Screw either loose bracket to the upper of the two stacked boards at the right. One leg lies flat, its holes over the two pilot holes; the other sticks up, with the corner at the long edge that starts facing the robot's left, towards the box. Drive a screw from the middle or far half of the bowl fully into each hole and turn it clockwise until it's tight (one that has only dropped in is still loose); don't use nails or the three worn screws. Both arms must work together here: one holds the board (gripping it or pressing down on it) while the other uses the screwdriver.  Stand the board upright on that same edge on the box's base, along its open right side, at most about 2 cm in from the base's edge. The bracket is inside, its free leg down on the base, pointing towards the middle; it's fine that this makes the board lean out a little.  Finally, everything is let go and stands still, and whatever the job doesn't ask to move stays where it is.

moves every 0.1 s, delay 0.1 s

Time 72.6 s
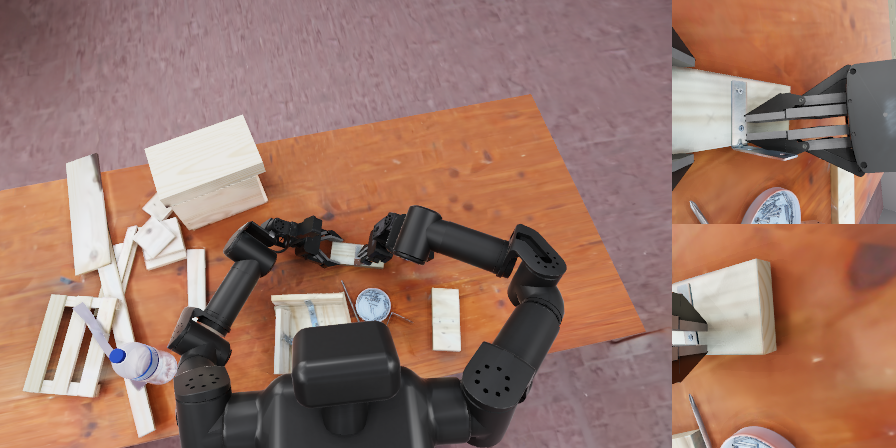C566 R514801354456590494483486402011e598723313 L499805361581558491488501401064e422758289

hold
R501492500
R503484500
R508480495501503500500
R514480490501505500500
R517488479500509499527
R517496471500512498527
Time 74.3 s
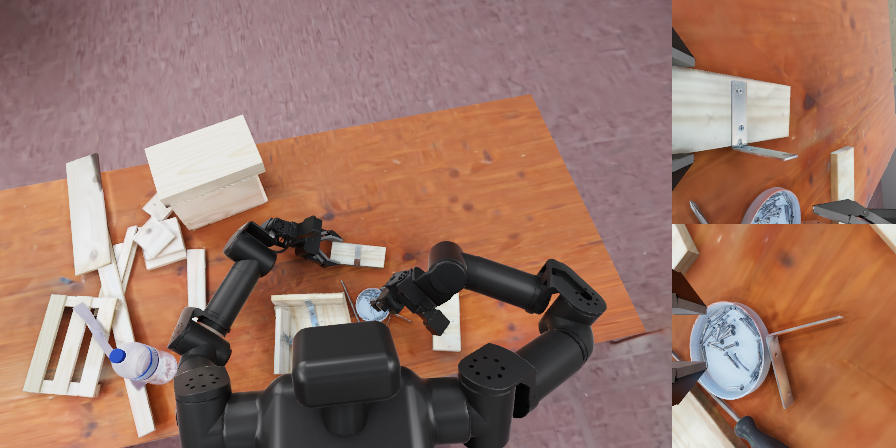C566 R524794323469593518434493425037e613728295 L499805361581558491488501401064e422758289

R493503468499511498500
R491502467500515498500
R491503468498511499500
R492503469498510499500
R494502473500512498500
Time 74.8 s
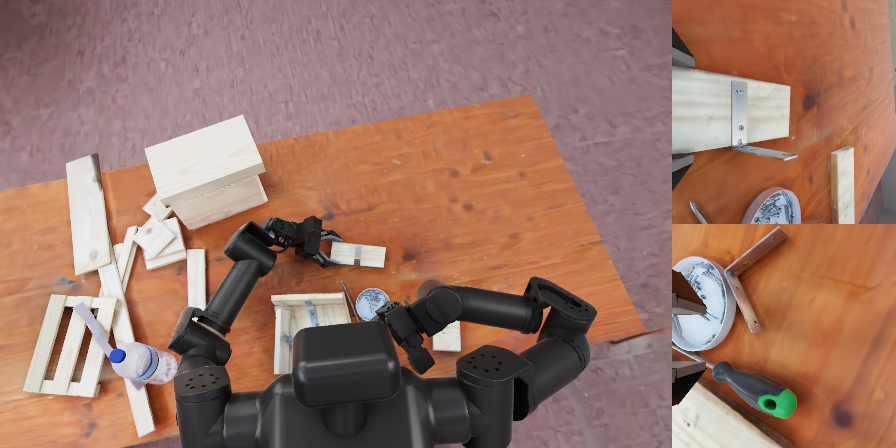C566 R521795309478594524419496442037e612735289 L499805361581558491488501401064e422758289

R493502470498511499500
R495501481498507499500
R498501485499505499500
R499501486500506499500
R499502484499506500500
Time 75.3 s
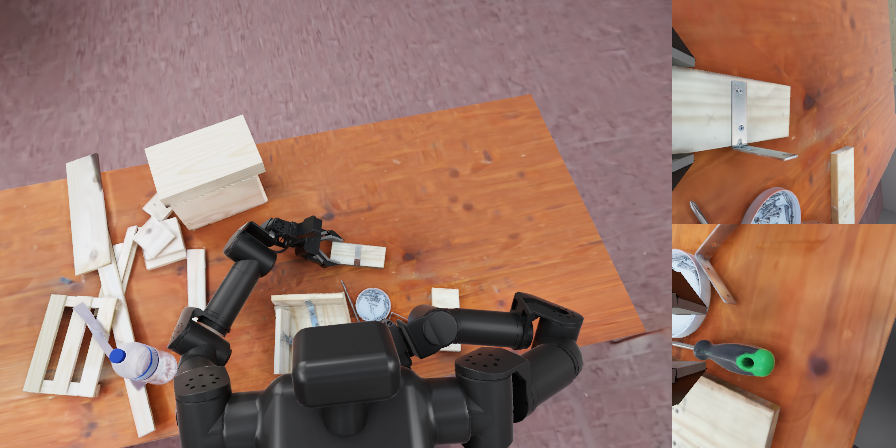C566 R519796300485595527411499455037e610741285 L499805361581558491488501401064e422758289

R498501487499505500500
R499501489499504499500
R499501490499503500500
R499501491499503500500
R500500491499504499500
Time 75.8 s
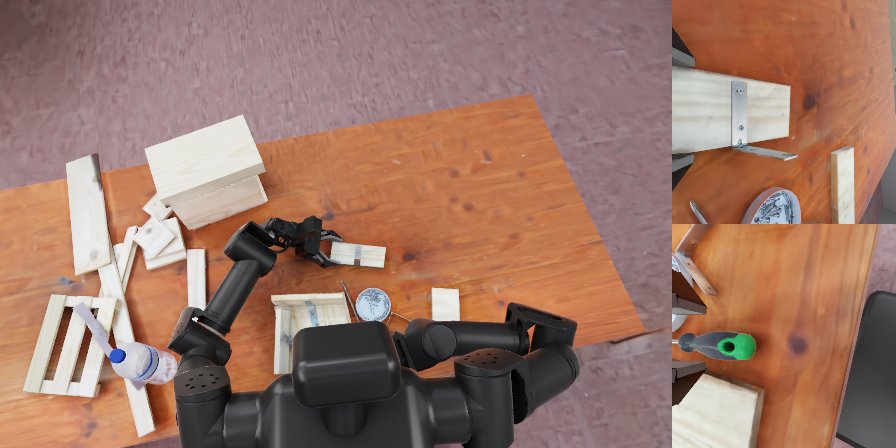C566 R519796296488595528407499462037e609745282 L499805361581558491488501401064e422758289

R499500492500503500500
R499500494
R500500496e500498503
Re500498504
hold
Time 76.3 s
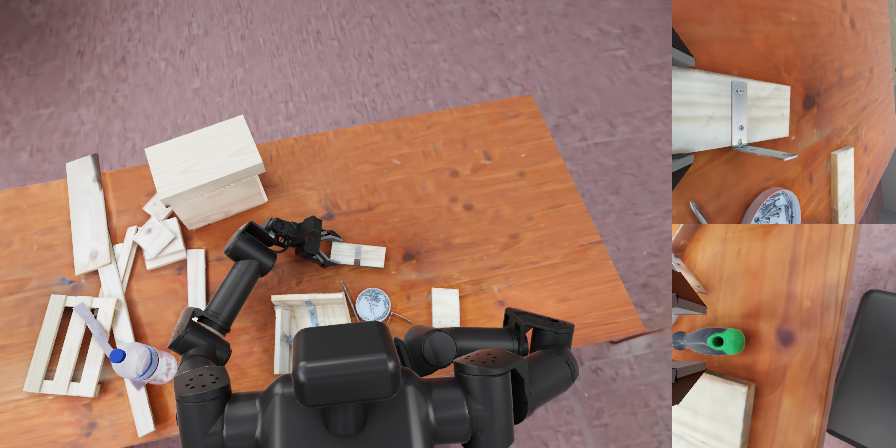C566 R519797293489595528406500465037e609746281 L499805361581558491488501401064e422758289

hold
hold
R498508500500501500500
R498516499
R499519497
R500517497
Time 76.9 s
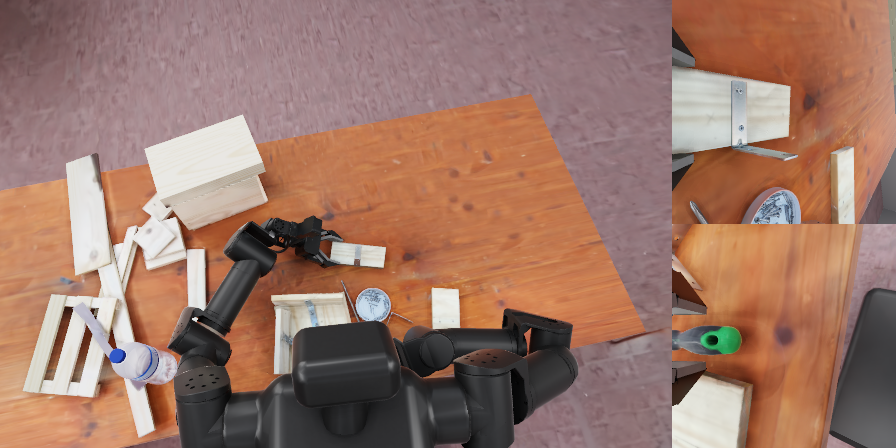C566 R518800294489595529406500466037e608746280 L499805361581558491488501401064e422758289

R500514498
R500511498
R500506498499501500463
R500502498499501500463
R500501498499500500474
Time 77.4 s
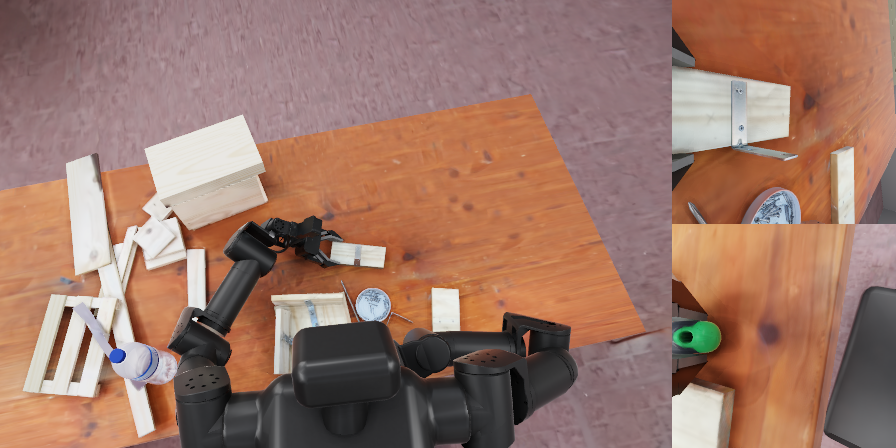C566 R518805293489595529406500467025e608747279 L499805361581558491488501401064e422758289

R500501499500500500475
R500501499500500500475
hold
R500495498
R500489499
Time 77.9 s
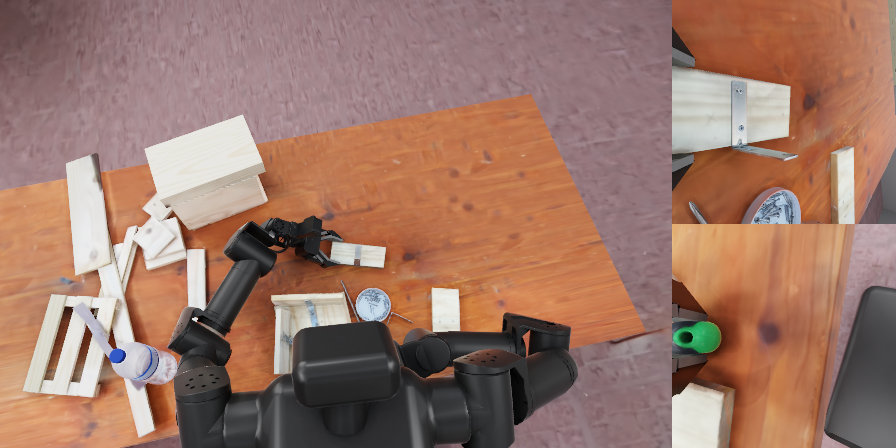C566 R518805293489595529406499467025e608747279 L499805361581558491488501401064e422758289

R500484501
R500483504
R499489504
R499495504e499497506
R500498503
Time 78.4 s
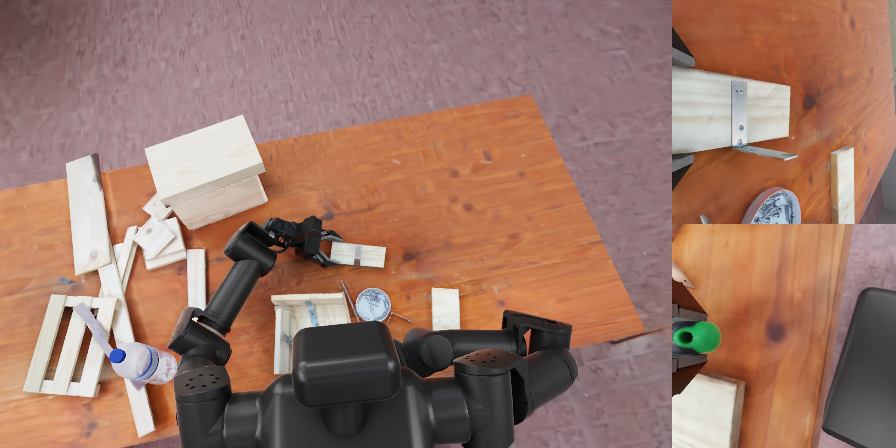C566 R518800292490595528406499467025e608746280 L499805361581558491488501401064e422758289

hold
hold
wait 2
R504488503495505503490
R508476505489511506490
R509470513488514508490
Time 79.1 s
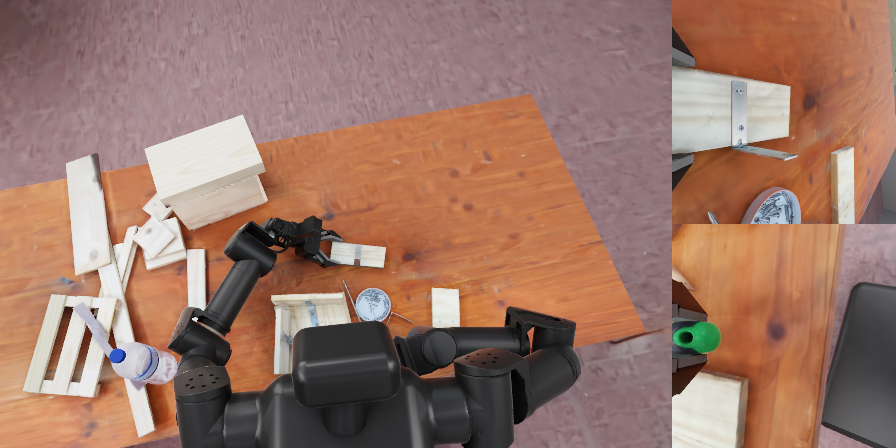C566 R519797292488597522404494472025e610743281 L499805361581558491488501401064e422758289

R507470515489514508490
R505470518490514508490
R503470519489513508490
R502470523489513508490
R500471526489514508490
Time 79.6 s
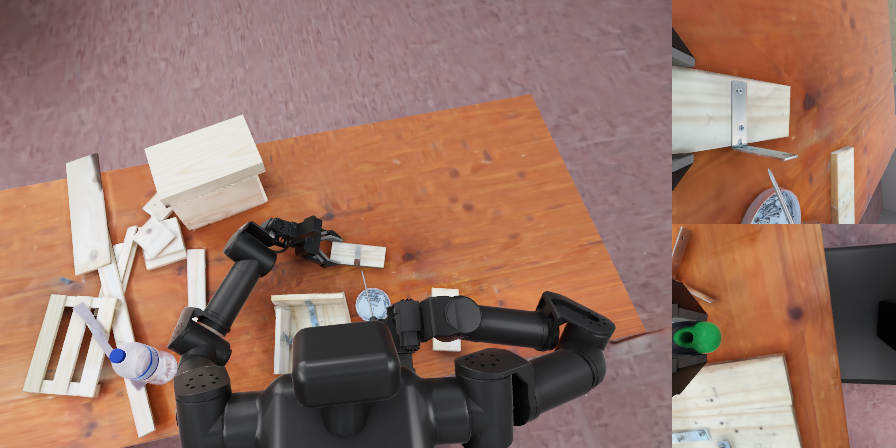C566 R521782298476597503403476498025e619731282 L499805361581558491488501401064e422758289

R498472528489514508490
R497473529489514507490
R496473531489514507490
R495474531489514508490
R493475533489514509490
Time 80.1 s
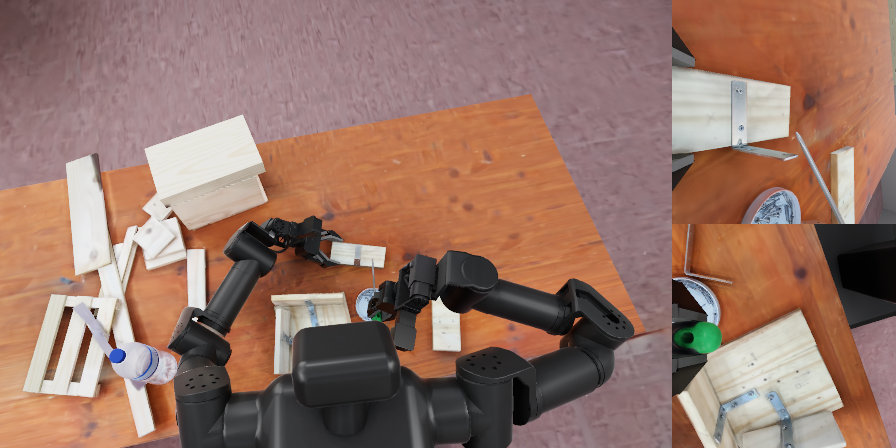C566 R520768310461591488410465528025e621725285 L499805361581558491488501401064e422758289

R493476534488514508490
R493477534488514508490
R492478534488513508490
R492480534488513508490
R492481535488514508490
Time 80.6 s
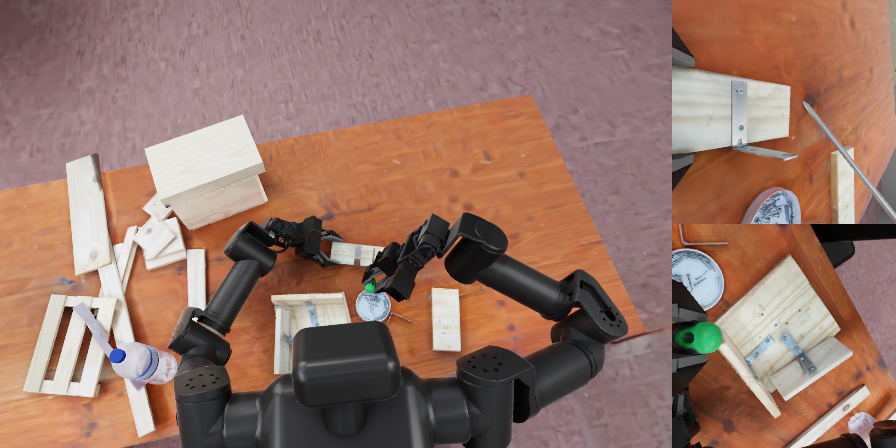C566 R516757325444580480426463556025e618726289 L499805361581558491488501401064e422758289

R495488522493508505490
R495489521493508505490
R493486526489511507490
R493486534488514509490e486513508
R493487534488514509490e486514508
